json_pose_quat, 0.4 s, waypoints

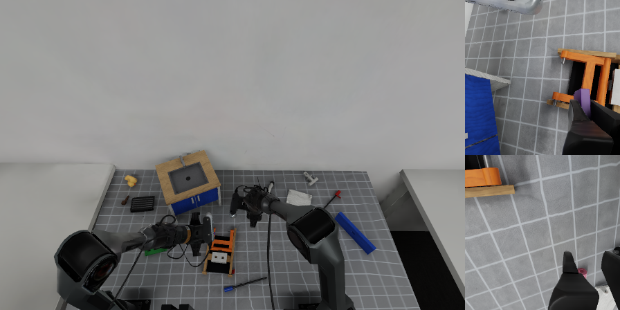R 359 -113 69, 23 -9 -97, 95 -17 24, 34. L 257 63 94, 32 -47 -82, -94 -6 -33, 10. Camera -78 -27 965, 63 1 -78, 1 -100 0
{"right": {"position": [0.359, -0.113, 0.069], "rotation": [0.109, 0.764, 0.633, 0.060], "gripper": 0.034}, "left": {"position": [0.257, 0.063, 0.094], "rotation": [0.053, 0.667, -0.683, 0.294], "gripper": 0.010}}

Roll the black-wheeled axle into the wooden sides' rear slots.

{"right": {"gripper": 0.035}, "left": {"position": [0.222, 0.031, 0.083], "rotation": [0.199, 0.640, -0.693, 0.264], "gripper": 0.000}}
